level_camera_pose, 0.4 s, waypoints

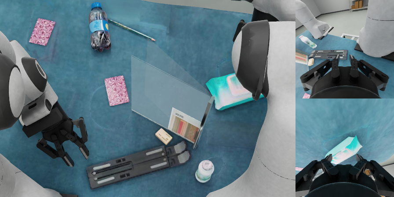R 300 1131 547, -5 85 -53, 92 -16 -35, 85. L -182 1146 278, 47 62 -63, -88 26 -41, 36. Camera 1219, 0 93 36, 100 0 0
R575783387495585447592484465085 L455786320547562437412526459036

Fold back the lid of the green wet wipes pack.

R575783387495584447592483465085 L455787319547560436412526460036
